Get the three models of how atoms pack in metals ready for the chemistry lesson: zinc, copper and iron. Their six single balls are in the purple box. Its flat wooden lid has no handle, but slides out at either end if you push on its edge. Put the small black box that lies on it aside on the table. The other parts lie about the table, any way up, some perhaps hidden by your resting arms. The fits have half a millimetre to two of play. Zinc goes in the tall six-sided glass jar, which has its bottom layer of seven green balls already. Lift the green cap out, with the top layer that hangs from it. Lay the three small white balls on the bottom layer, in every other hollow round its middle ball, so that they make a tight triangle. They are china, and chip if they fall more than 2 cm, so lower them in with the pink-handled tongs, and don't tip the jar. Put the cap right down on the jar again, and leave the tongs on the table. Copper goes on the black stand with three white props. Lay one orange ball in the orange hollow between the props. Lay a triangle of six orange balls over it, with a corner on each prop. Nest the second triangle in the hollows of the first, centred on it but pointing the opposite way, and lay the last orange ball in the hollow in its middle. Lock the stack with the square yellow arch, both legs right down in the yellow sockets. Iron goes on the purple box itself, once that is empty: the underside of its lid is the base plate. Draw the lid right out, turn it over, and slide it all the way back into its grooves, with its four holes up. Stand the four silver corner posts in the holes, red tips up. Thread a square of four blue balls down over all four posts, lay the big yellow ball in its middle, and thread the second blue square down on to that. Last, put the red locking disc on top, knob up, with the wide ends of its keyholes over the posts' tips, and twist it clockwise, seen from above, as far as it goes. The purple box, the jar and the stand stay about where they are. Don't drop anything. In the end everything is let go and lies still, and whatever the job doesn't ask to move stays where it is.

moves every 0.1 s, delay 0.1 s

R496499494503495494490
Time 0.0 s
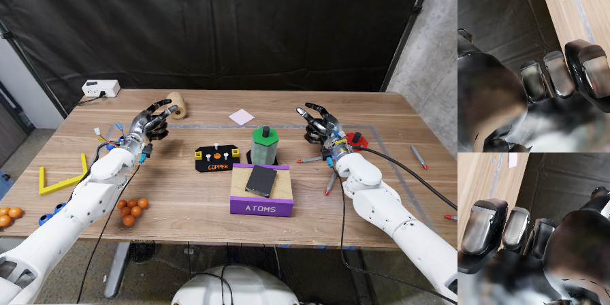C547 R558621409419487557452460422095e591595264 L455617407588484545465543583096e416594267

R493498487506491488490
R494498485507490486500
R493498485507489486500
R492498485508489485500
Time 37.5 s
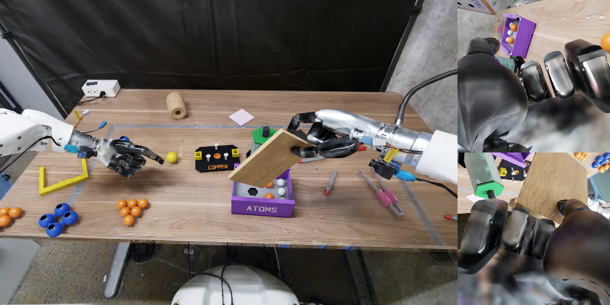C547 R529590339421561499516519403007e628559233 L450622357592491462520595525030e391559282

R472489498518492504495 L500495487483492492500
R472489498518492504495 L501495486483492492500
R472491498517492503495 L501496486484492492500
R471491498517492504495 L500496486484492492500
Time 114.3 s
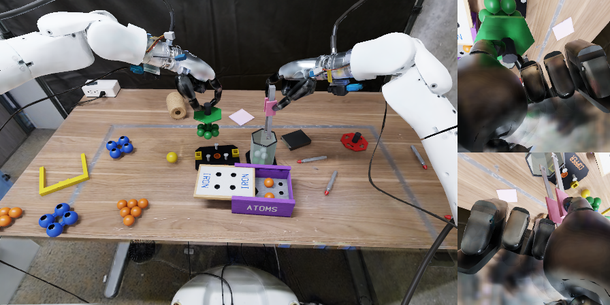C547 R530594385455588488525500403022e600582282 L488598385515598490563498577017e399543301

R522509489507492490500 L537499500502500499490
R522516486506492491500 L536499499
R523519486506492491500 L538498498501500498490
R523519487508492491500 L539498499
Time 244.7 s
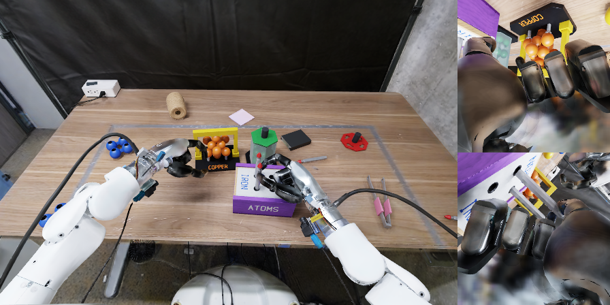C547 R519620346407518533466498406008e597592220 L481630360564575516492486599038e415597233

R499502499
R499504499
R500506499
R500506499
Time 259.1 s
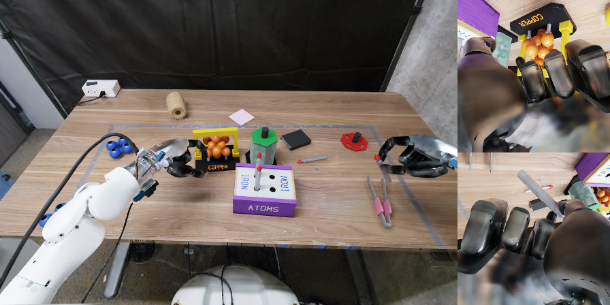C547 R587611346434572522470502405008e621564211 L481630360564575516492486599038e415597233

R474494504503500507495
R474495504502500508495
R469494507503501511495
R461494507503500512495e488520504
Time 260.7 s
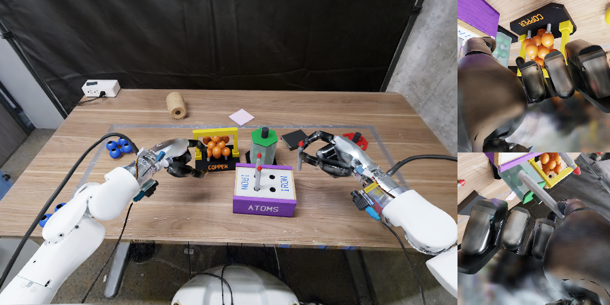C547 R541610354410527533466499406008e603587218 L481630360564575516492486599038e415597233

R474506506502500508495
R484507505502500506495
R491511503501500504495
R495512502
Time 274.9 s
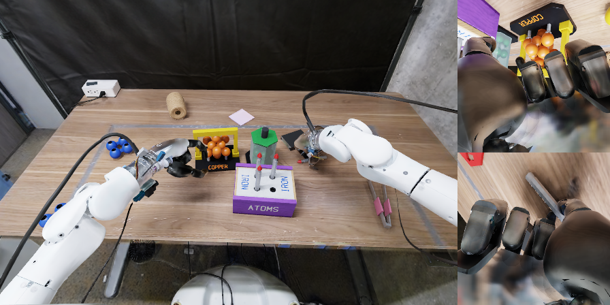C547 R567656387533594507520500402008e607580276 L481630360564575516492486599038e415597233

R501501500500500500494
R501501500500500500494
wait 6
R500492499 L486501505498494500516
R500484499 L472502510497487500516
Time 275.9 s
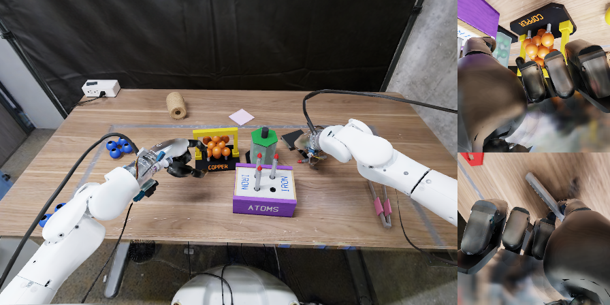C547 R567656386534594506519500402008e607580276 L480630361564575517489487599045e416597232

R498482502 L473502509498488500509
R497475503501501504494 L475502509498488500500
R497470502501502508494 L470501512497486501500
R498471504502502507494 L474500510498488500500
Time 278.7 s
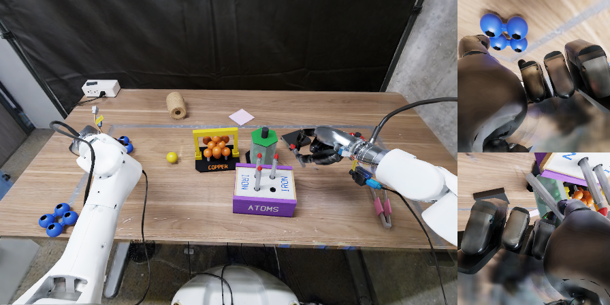C547 R543620360431570520480509402008e612583230 L400642391509587549402499520053e438602264

R488494485501503512494 L498505504
R485489484502505516494 L500498502
R480491478501505519494
R479493477501505520494
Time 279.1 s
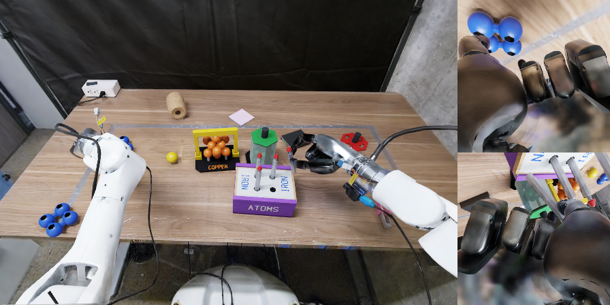C547 R537616353419553527472506404008e605586220 L400642392509587549402499519053e441602266

R481495478501505519494 Le507500501
R483499480500504516494 Le508501501
R487500485500503512494 L502502500
R492504492500502507494
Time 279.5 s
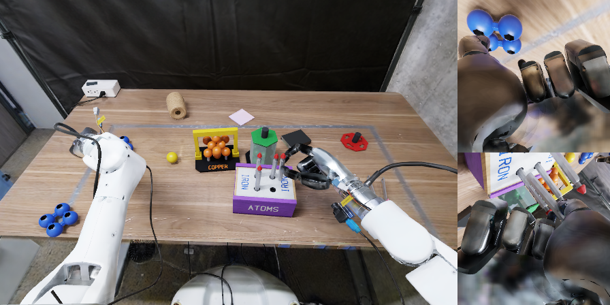C547 R531616347412537531467501406008e600588213 L400642392509586550402500518053e442602267

R496508497500501504494
R498508499501501503494
R498506500
R497505500501500502494
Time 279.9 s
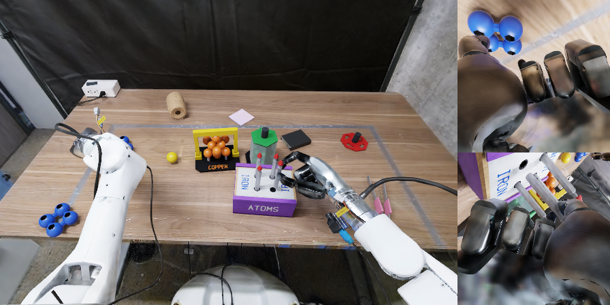C547 R531620345411533532466499406008e597589212 L400642392509586550402499518053e442602267

R498504501
R498504501501501502494
R498502501
R498500501 Le506500501
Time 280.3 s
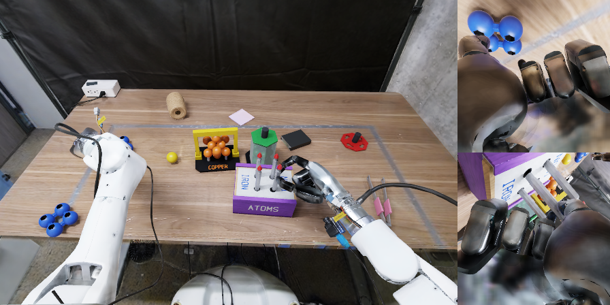C547 R530623345411532532466499406008e596589212 L400642392509586550402500518053e442602267

R499497502 Le506500501
R499496502
R499496502
R499496502
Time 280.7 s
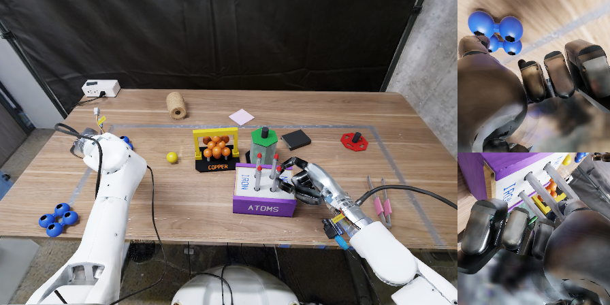C547 R530623345411532532466499406008e596589212 L400642392509586550402500518053e443602267

R499496502
R499497502
R499497501
R500498501
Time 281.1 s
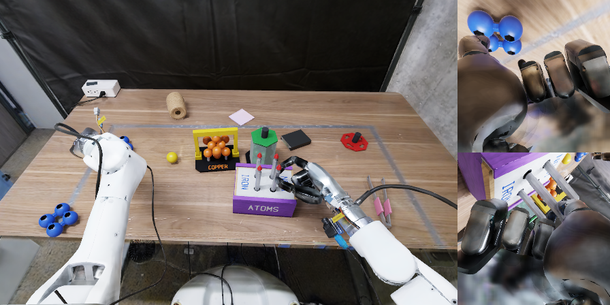C547 R530623345411531533465499406008e596590212 L400642392509586550402499518053e443602267

hold
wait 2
R500501500498499499494
R500501500496498497494
R500501500498498498494
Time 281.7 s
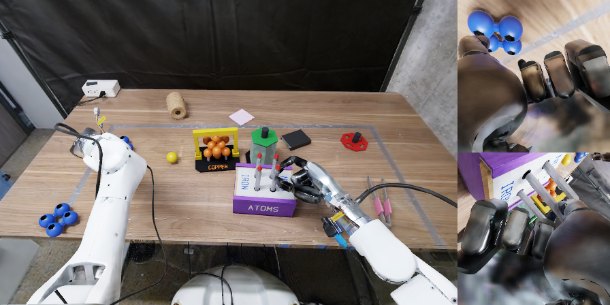C547 R530623345411533531466498406008e596590212 L400642392509586550402500518053e444602267

R500501500
R501505499
R500506499
R500507499
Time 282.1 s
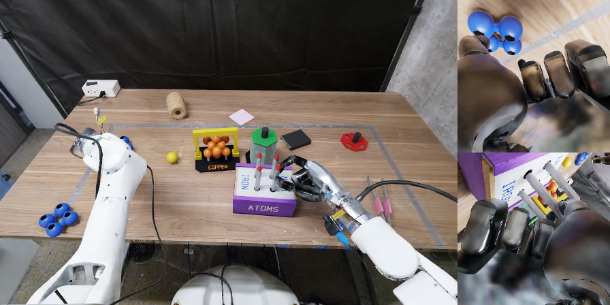C547 R530623345411533530467498406008e597589213 L400642392509586550402500518053e444602267

R499507500
R500508500
R500508500
R500505500
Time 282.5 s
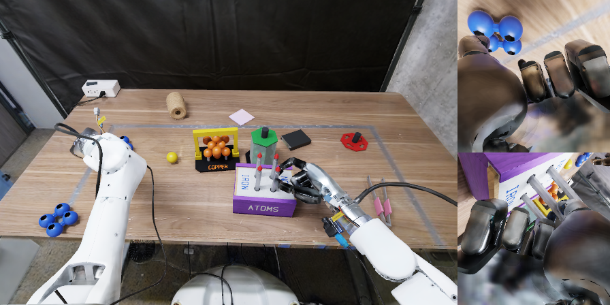C547 R530625345411534530467498405008e597590214 L400642392509586550402500518053e444602267

R500502500
R500502500
R500502500
R500502499
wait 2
R500501500499500500522
R500501500499500500522
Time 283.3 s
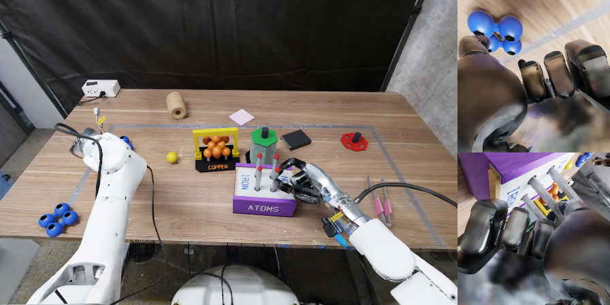C547 R530625346411534530467498405010e596590214 L400642392509586550402500518053e444602267

R500501500500500500515
hold
hold
hold
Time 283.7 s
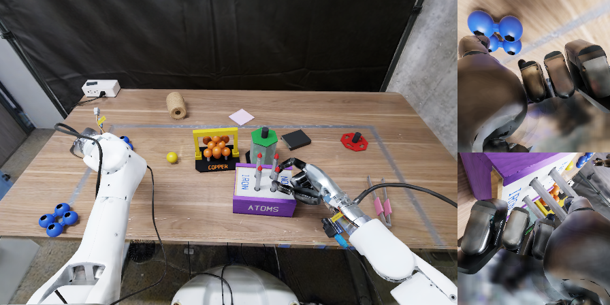C547 R530626345411534530467497406025e596590214 L400642392509586550402500518053e444602267

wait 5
L499509501
L499517501
L500519500
L500511499
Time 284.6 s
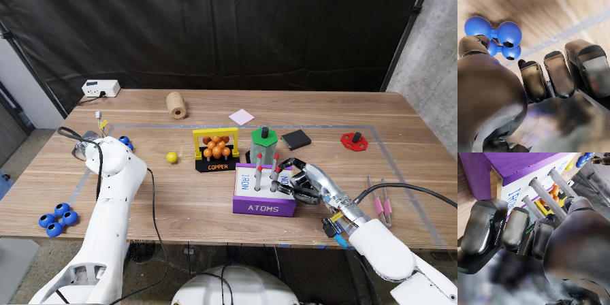C547 R530626345411534530467497405025e596590214 L400647392509586549402499518053e444602267

L500509500
L499509500
L500510500
L500508500
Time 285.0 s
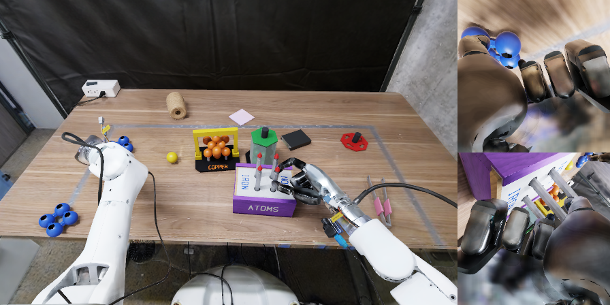C547 R530626345411534530467498405025e596590214 L400651392509587549402499518053e445602267

L500508500
L499507501
L499507501
L500503501
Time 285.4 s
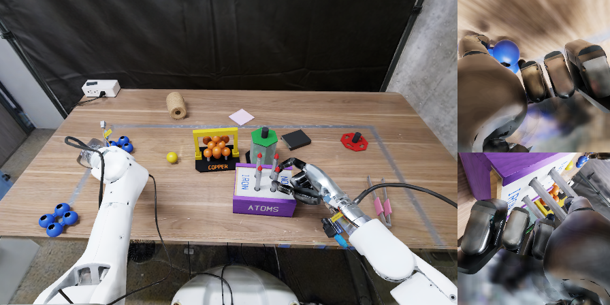C547 R530626345411534530467497405025e596590214 L400654392509587549402500518053e446602267

hold
hold
L499499501500500499466
L499499501500500499466
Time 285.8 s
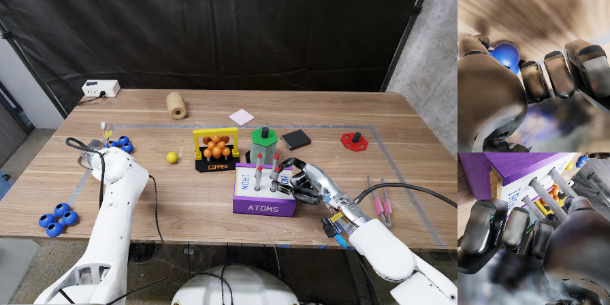C547 R530626345411534530467497405025e596590214 L400654392509587549402500518036e446602267

L499499500500500500487
L499499500500500500490
L499499500500500500490
L499499500500500500490
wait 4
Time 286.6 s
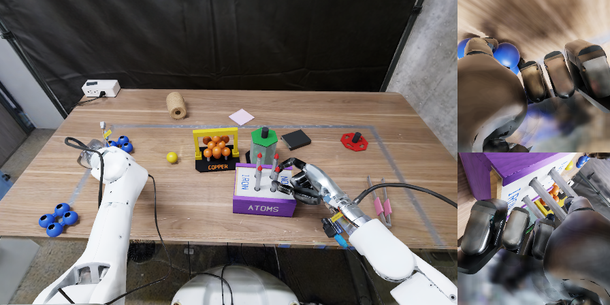C547 R530626345411534530467497405025e597589213 L400654392510587549402500518035e445602267

R507495495 L500490500
R515490491 L500480500
R527488492499501497500 L502469500500504501490
R534488495497501494500 L505466499500508501490
R529490498498501494500 L502472499501507501490
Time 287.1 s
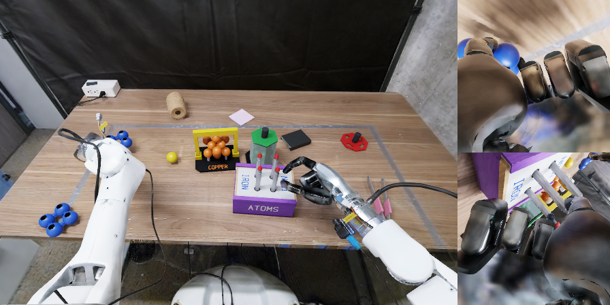C547 R538622343412536530466496406025e600586211 L402644392513587548403502524035e442603265

R526496508497501492514 L506480496501508501490
R527502517495501490514 L514484494500511501490
R531500523496502488508 L517484493500513501490
R520497517498501492500 L509490494500508501490
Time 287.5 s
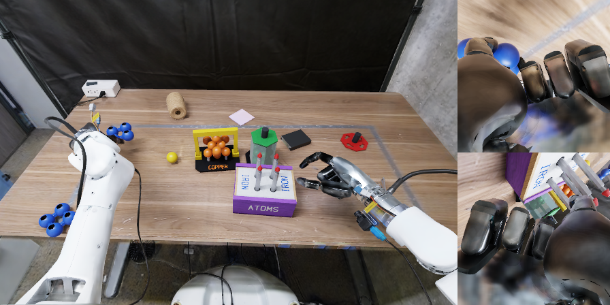C547 R549622348418549529464495407037e606582212 L407636391520586547407501537035e436603260

R519498517498501493500 L511492494500508501490
R523502521496501491500 L518491493500511501490
R529501526496502489500 L521488492500513501490
R519498519498501492500 L512494494499508501490
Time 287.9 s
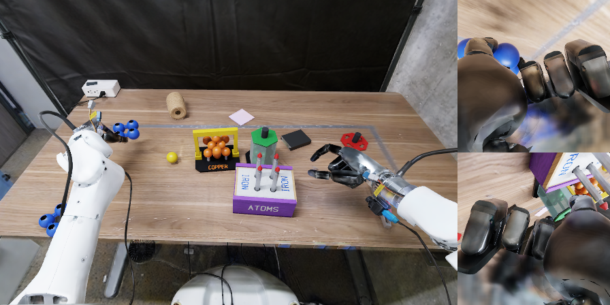C547 R558624355425560527462494408037e610581218 L413632389526586544413501550035e431603255

R519499519498501492500 L513494494500508500490
R523503522496502490500 L519492494500511500490
R528503527496502489500 L521491492500512501490e483496487
R517500518498501493500 L511495494500508501490
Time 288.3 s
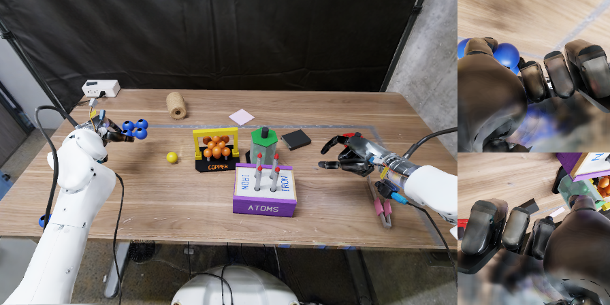C547 R567625363433570526459494409037e614580226 L420628387532586540421501561035e427602251

R518502519497501492500 L513495494500508501490
R522505521495501490500 L519494493500511500490
R527503527496502489500 L522491492500513500490
R517500519498501493500 L512495494500508501490
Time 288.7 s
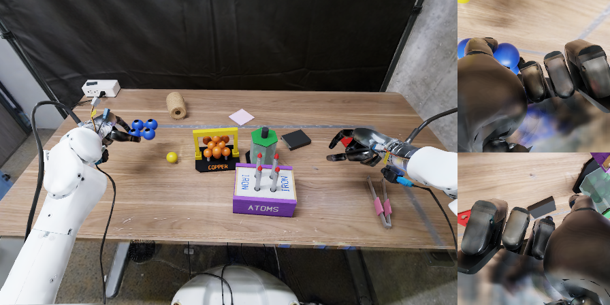C547 R575627371443579523456494410037e617578236 L428626385538586535431501572035e423601248

R517502519497501493500 L512495495500507501490
R522505522495502490500 L518494493500510500490
R528504528495502488500 L523492493500513500490
R516500520498501493500 L512496495500508501490
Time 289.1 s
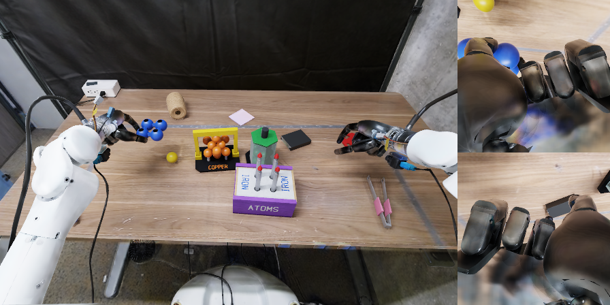C547 R584629378454587519454494412037e620575246 L435623382542586530441501581035e419600246

R517501520498501493500 L512496495500508501490
R521506522496501490500e503489530 L518494493500510500490
R528505527495502488500 L523492493500512500490
R518501519497501492500 L513495496500508501490
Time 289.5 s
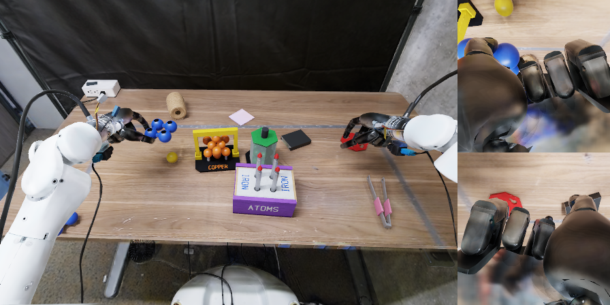C547 R592631386465593515451496413037e620572256 L443621380546586524453501588035e416598246

R517501520497502493500 L513496496501508501490
R522506522496502491500 L519494495501511500490
R526505528495502490500 L523493493500512500490
R515502519497501494500 L512496496500507501490
